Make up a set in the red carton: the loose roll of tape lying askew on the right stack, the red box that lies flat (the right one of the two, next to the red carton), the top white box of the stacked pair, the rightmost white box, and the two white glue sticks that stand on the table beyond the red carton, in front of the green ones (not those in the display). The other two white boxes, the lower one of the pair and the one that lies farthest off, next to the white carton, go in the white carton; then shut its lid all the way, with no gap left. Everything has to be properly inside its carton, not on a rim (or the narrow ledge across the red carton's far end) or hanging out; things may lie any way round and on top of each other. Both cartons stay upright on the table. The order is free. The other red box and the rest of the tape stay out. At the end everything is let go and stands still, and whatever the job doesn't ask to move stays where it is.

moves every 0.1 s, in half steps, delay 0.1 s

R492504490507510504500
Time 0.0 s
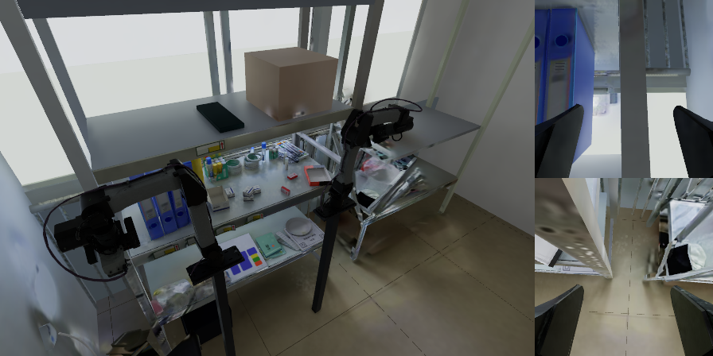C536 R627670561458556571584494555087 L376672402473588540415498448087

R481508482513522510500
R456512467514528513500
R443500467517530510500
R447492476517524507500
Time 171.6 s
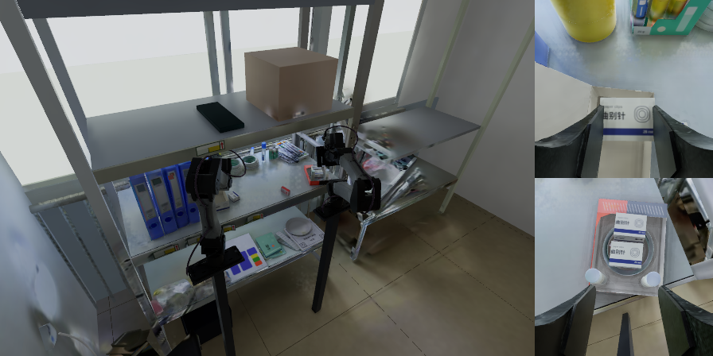C536 R573695551484554583598501518062 L438702517458541581588497547044

L477496503507488495490
L484494504507490495490
L488492505507490495490
L490488506509492496490
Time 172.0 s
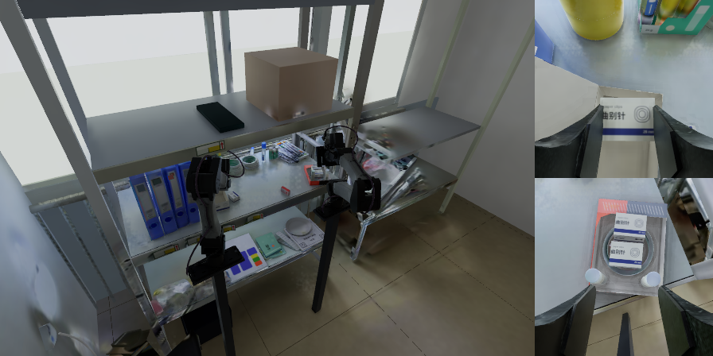C536 R573695551484554583598501518062 L436703517456542579587497549045

L490486506509492496490
L490486506509492496490
L490486506509492496490
L491488504508492498490
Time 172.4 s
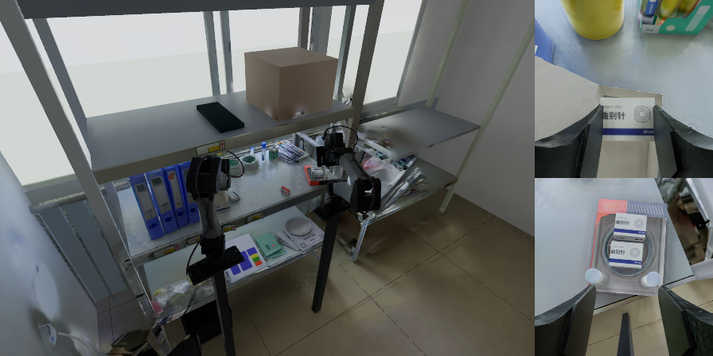C536 R573695551484554583598501518062 L436703517456542579586496550045

L493488505507494500490
L494488506507496500490
L497488505506498501490
L497490505
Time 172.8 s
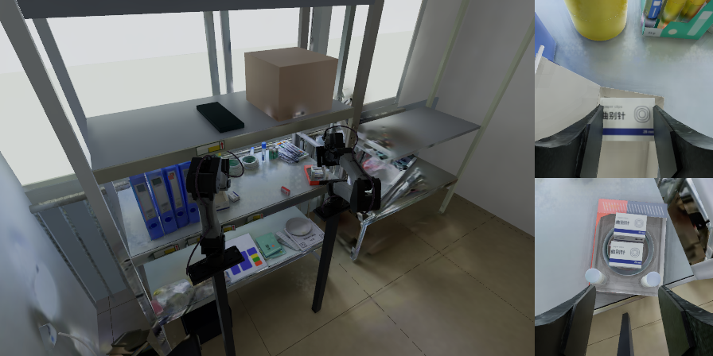C536 R573695551484554583598501518062 L435703517455541579585495552045

L498494503
hold
hold
hold
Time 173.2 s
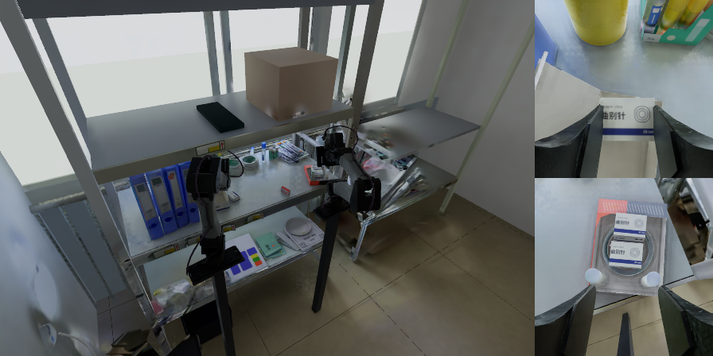C536 R573695551484554583598501518062 L435702518454540579585494552045

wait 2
L501516498495502501490
L500530500490504501490
L500542500486504501490
L502544501486506501490
L505530503490506501490
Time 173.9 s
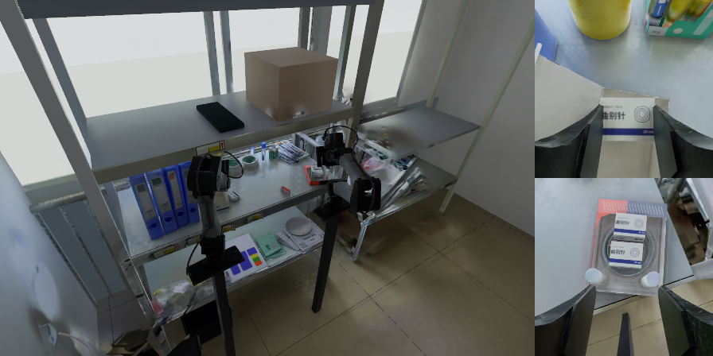C536 R573695551484554583598501518062 L434706518453543577585496553045

L507522504493508500490
L508518507493508500490
L508518507493508500490
L509518508494508499490
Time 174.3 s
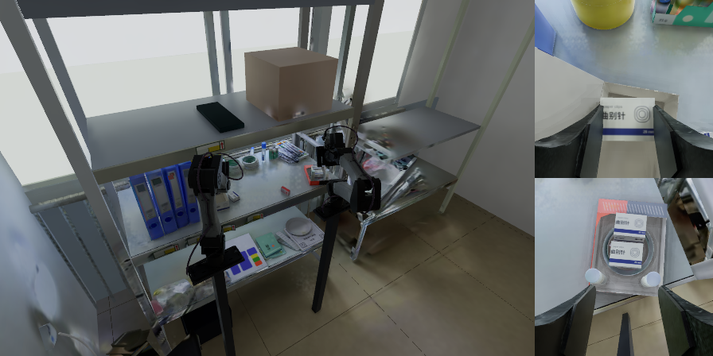C536 R573695551484554583598501518062 L434710517453546575584499553045

L508514510494508499490
L510514511494508499490
L510514511494508499490
L511512509496508500490
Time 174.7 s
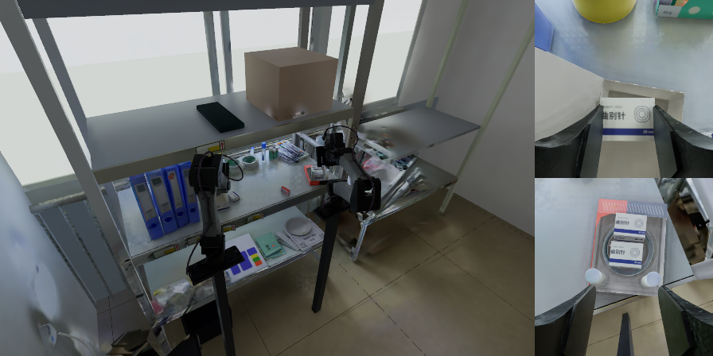C536 R573695551484554583598501518062 L433713517453548574584500554045

L512508507497508498490
L512502507498508499490
L511500509498508499490
L511500509498508499490
L511500509498508499490
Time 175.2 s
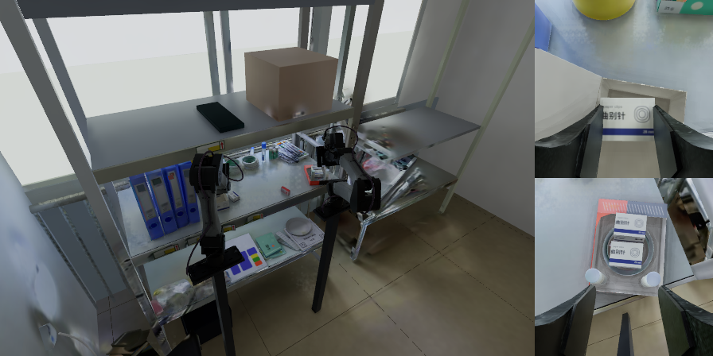C536 R573695551484554583598501518062 L434714517453549574584501553045

L510502506498508499490
L508504502498506499490
L506504501
L504502500
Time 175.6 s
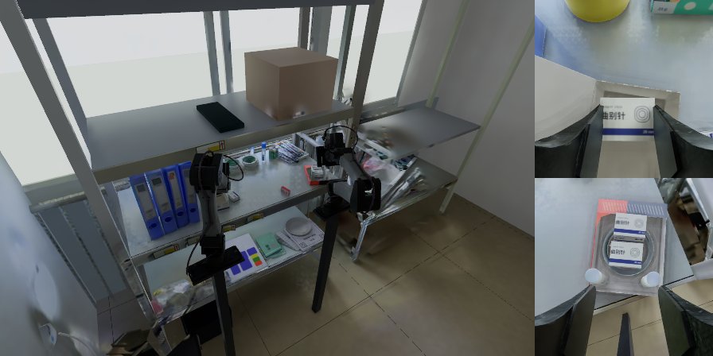C536 R573695551484554583598501518062 L434714518455549575586501551045

hold
hold
hold
L501500498500500500514
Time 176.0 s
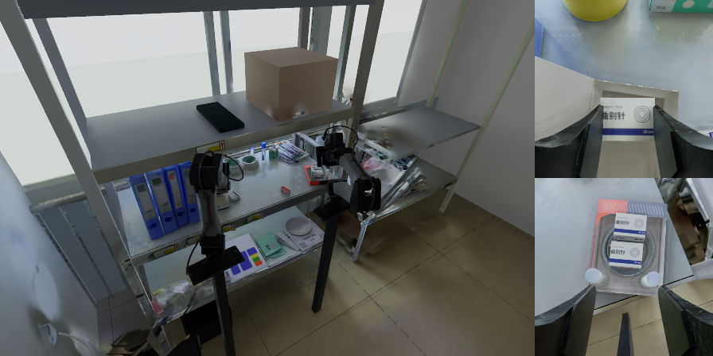C536 R573695551484554583598501518062 L435714518456549575586501551045

L500500500500500500508
L499500497500500500505
hold
hold
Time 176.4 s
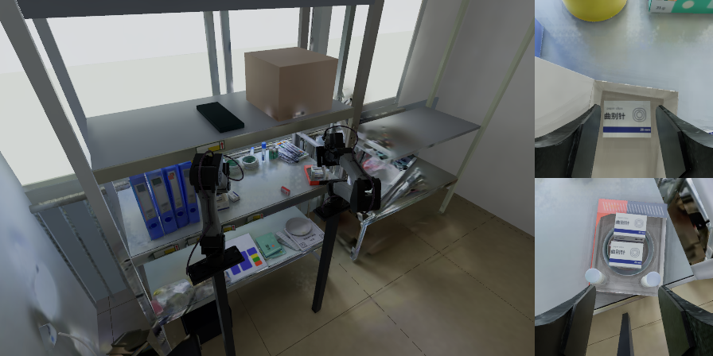C536 R573695551484554583598501518062 L435714518456549575586501551053

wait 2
L498492492500498500494
L495484485499496502494
L505464480503488499500
L515446474504482498500
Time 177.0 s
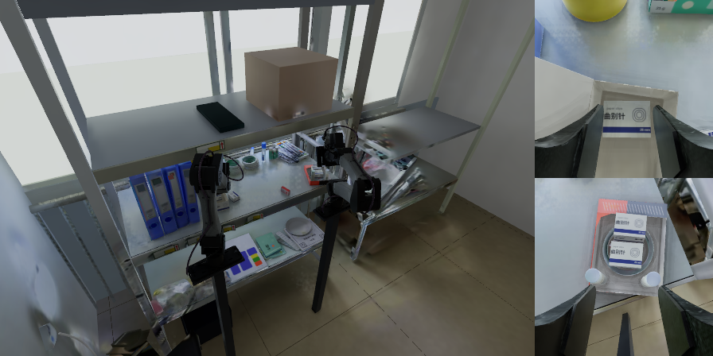C536 R573695551484554583598501518062 L435713518456549575586501551048

L536442486505482496500
L555446502507484492500
L560458508506484490500
L542474499502484492500
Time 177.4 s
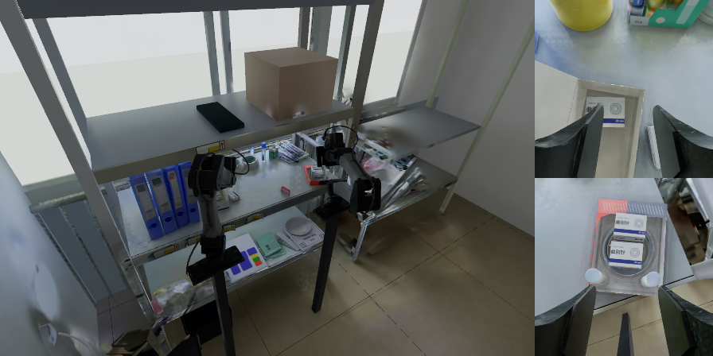C536 R573695551484554583598501518062 L443704520456546577586496552048

L543498498498482492500
L542518495493482491500
L549530496491482492500
L539536493490484494500
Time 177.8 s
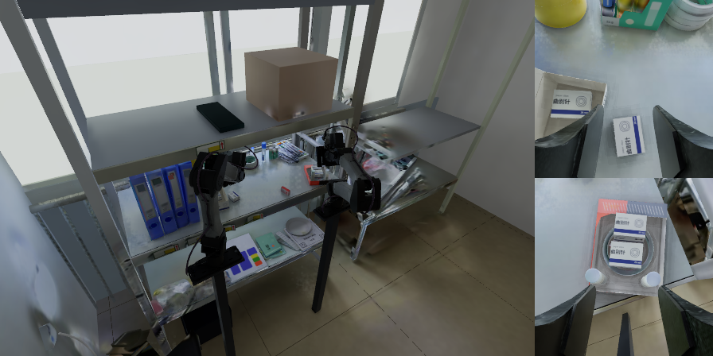C536 R573695551484554583598501518062 L454701523457547578584489553048

L525532489490482497500
L503532483489480498500
L488532481490480501500
L479534476489480503500
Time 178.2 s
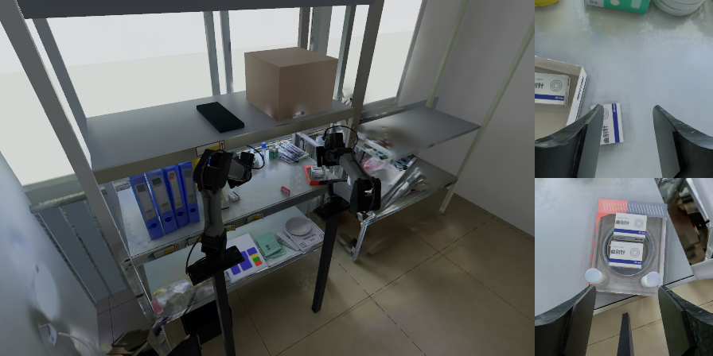C536 R573695551484554583598501518062 L460705524457550575582488555048

L478534478489482503500
L478532478489482503500
L480530479489484503500
L478528478491484504500
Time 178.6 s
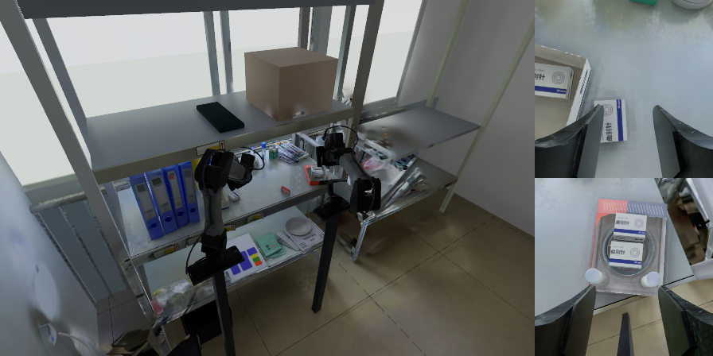C536 R573695551484554583598501518062 L459708523455553572580488559048

L479524481491484504500
L480520483493486505500
L480516483493488505500
L481512484494488506500
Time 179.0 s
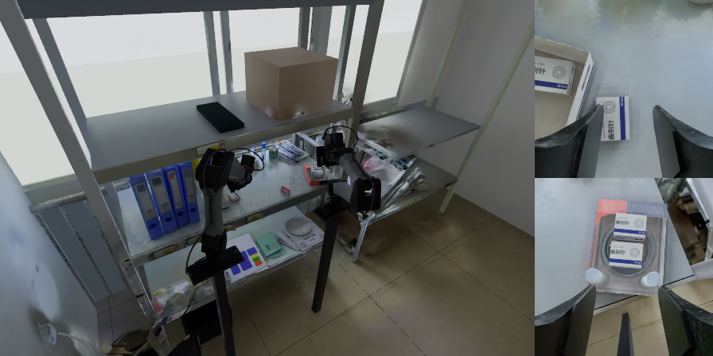C536 R573695551484554583598501518062 L459710522454554570579488560048

L481512484494488506500
L483510485494488506500
L485510486494490506500
L490506489495494504500
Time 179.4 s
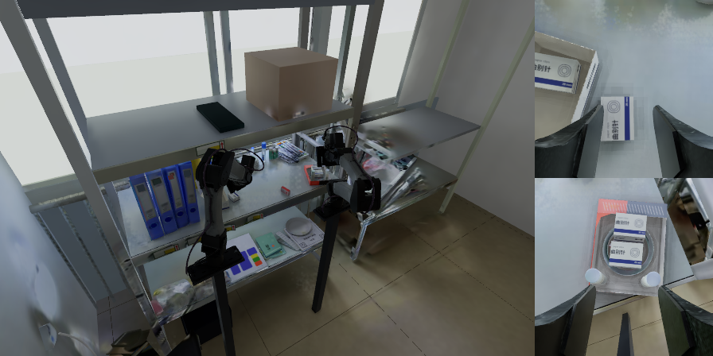C536 R573695551484554583598501518062 L458711521451555568577490563048

L494502494
L497500498
hold
hold
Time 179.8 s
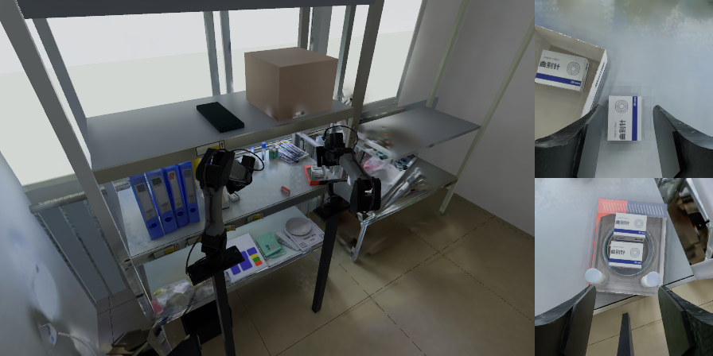C536 R573695551484554583598501518062 L456712520449555566576492565048

hold
L502516501497502501500
L502530501492502502500
L502528501494502503500
L501526503495504501500
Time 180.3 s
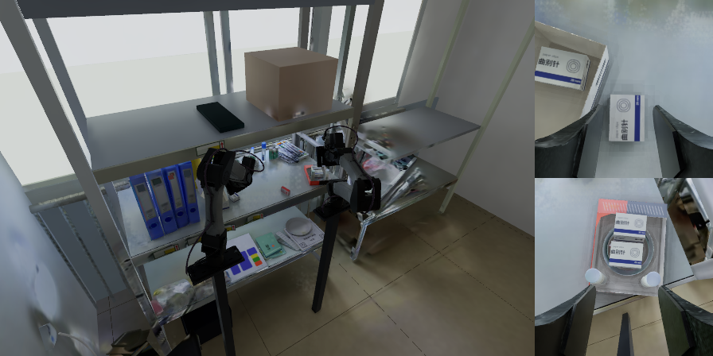C536 R573695551484554583598501518062 L456715520448556565576495565048

L502520504496504500500
L501522505495504501500
L503518506
L503514506
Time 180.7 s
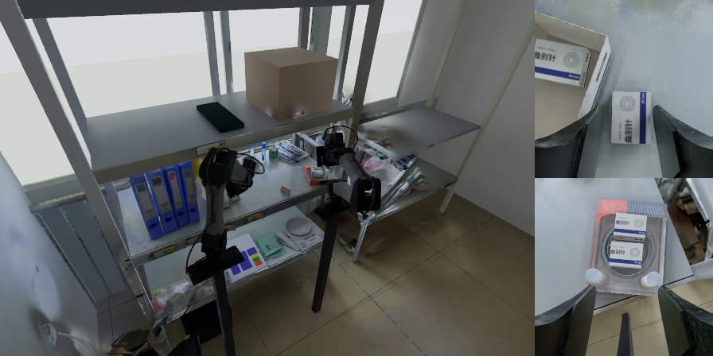C536 R573695551484554583598501518062 L456719519448558562576498565048

L505510507500506500500
L504512509498506499500
L504518509497506501500
L504516509497506501500
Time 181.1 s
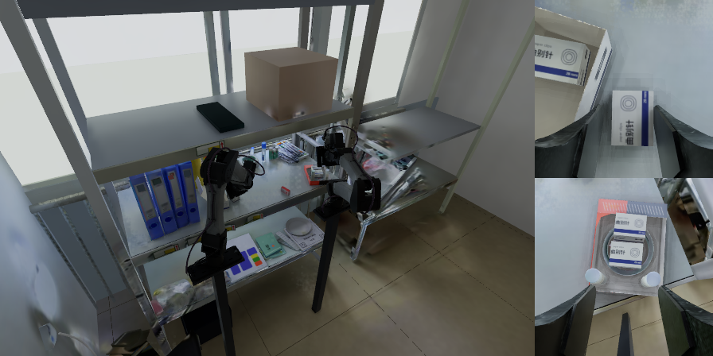C536 R573695551484554583598501518062 L456721519447559561576500565048

L504508509
L506500510501506498500
L505496512503506499493
L505498512503506499493
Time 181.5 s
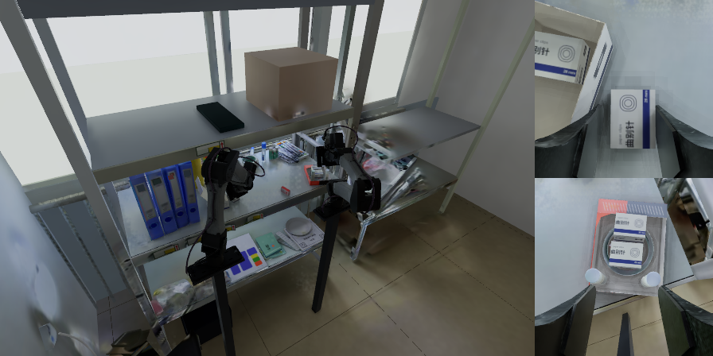C536 R573695551484554583598501518062 L456723518447560560576502565047

L506498510503506499486
L504498509502504497486
L504500505502504497486
L504502505502502497486
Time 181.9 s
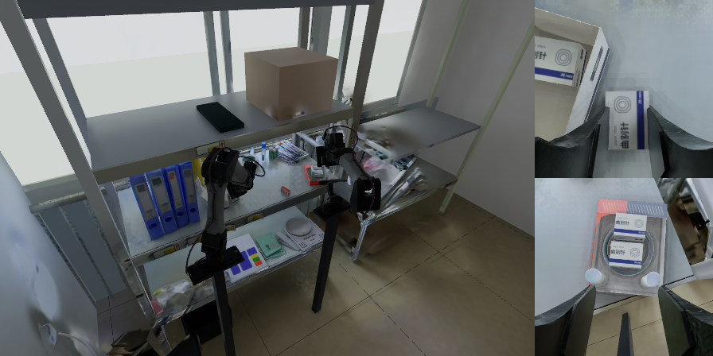C536 R573695551484554583598501518062 L456723519448559561577502564032

L502500504501502498486
L500502500501500498493
L499502497498500499493
L499502497498500499493
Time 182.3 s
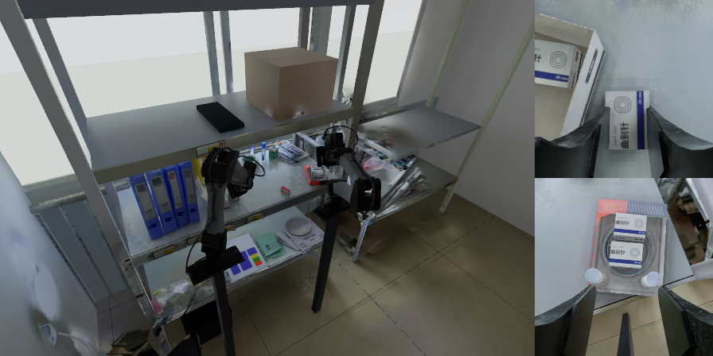C536 R573695551484554583598501518062 L457722520449559562577500563032

L499502497
L499502497
L498502496
L499502497
L499502497
L499502497
L499502497
L499502497
L499502497
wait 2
L499502497
L499480495505500499490
L499458495511500497490
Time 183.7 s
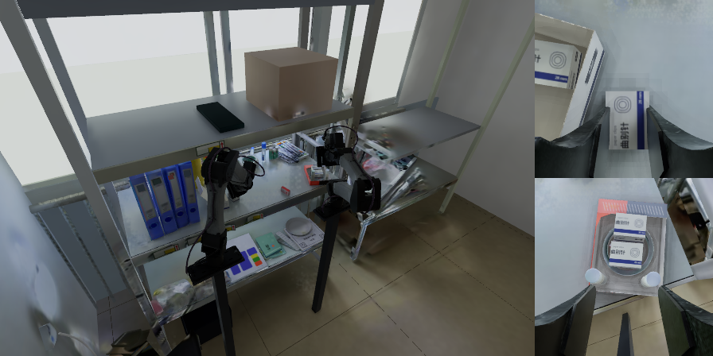C536 R573695551484554583598501518062 L457722520449560562578500563032

L503428499519506499490
L509398508527512502490
L518382506532526505490
L527378502533538508490
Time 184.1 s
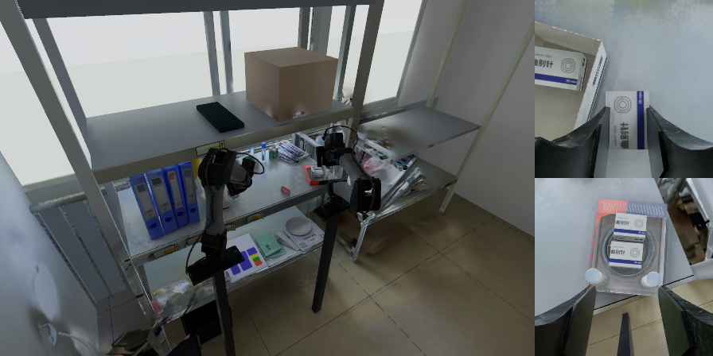C536 R573695551484554583598501518062 L456715520451556567579497561032

L504398481527540509490
L485410470525536508490
L479430472522530506490
L461450475518520506490
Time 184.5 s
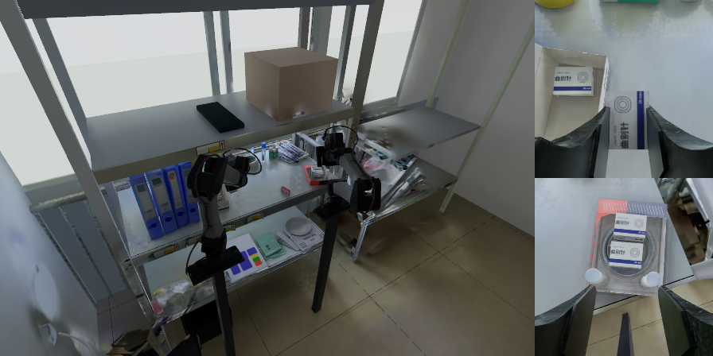C536 R573695551484554583598501518062 L455703515460548578588495548032

L459466478515514502490
L456476476512512500490
L463474480512510500490
L477470491514510499490
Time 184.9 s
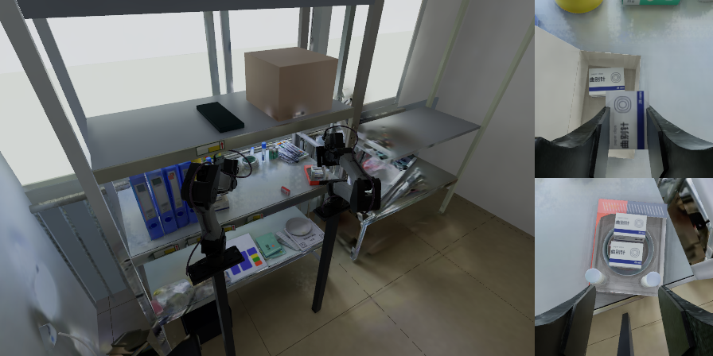C536 R573695551484554583598501518062 L446702509462548579589496545032

L489478496513510498490
L495486497510510499490
L497488498510508499490
L497486501513508498490
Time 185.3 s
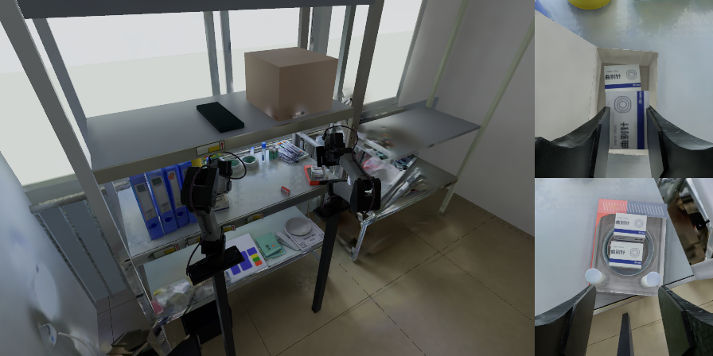C536 R573695551484554583598501518062 L442703506463549579590497544032

L496482502513506498490
L495480504514506499490
L497478505515506497490
L498480503514506499490
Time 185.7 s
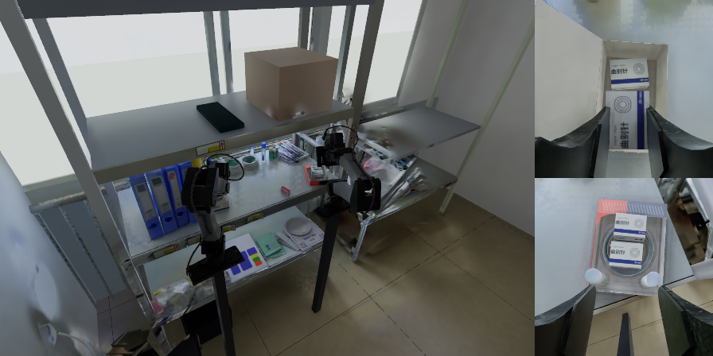C536 R573695551484554583598501518062 L440706505464552578590497543032

L500476507514506499490
L505470512516506500490
L505468512517506498490
L505468512519504499490
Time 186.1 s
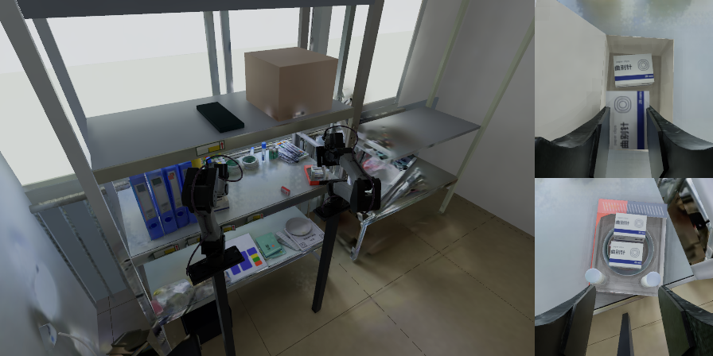C536 R573695551484554583598501518062 L439707504465553577590497543032

L505468512518504501490
L505468512518504501490
L505470512516504500490
L505478512512504500490
